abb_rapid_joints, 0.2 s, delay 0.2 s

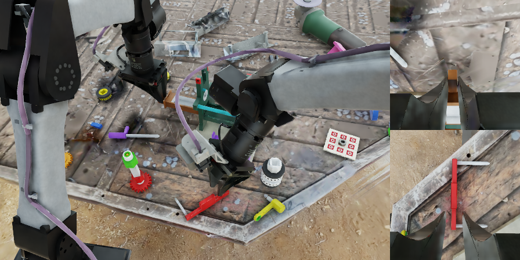R joints 48 111 75 -49 -45 -81, 169 34 54, -49 51 -71, 74 67 -2, 21. L joints -10 125 104 -70 -4 -87, 406 208 59, 0 8 -100, 97 -22 -2, 12. Camera -82 1 558, 61 15 -78, 15 -99 -8
T_ROB_R: MoveAbsJ [48.3,110.6,74.9,-49.1,-44.6,-80.9], vmax, fine, tool0;
T_ROB_R: g_MoveTo 21.1;
T_ROB_L: MoveAbsJ [-9.5,125.0,104.2,-70.2,-4.2,-86.7], vmax, fine, tool0;
T_ROB_L: g_MoveTo 11.8;

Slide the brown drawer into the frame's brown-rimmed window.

T_ROB_R: g_MoveTo 21.3;
T_ROB_L: MoveAbsJ [-7.0,125.0,103.3,-69.4,0.2,-83.2], vmax, fine, tool0;
T_ROB_L: g_MoveTo 0.0;
